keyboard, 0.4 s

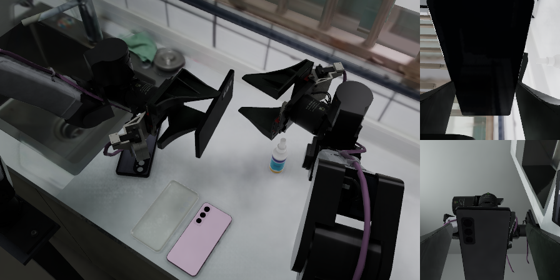R 74 557 496, -75 0 66, -1 100 -1, 87. L 2 548 452, 88 -1 -48, 0 100 -2, 70. Camera 769, 0 82 57, 100 0 0

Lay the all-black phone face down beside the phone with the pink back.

R> x1 L> f1 w1 x40
